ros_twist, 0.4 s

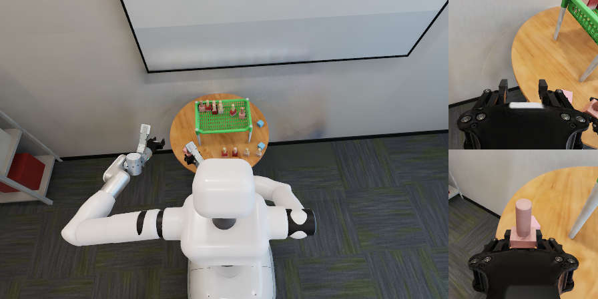R 472 195 66, 68 52 -51, 61 -79 0, 33. L 494 339 185, 80 -19 -56, -23 -97 0, 38. Camera -194 -13 1340, 48 1 -88, -1 -100 -2

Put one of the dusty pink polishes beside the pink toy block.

right_twist: {linear: {x: 0.000, y: 0.000, z: -0.053}, angular: {x: 0.00, y: 0.00, z: 0.00}}
right_gripper: {position: 0.000}
left_twist: {linear: {x: 0.000, y: 0.000, z: 0.000}, angular: {x: 0.00, y: 0.00, z: 0.00}}
left_gripper: {position: 0.037}
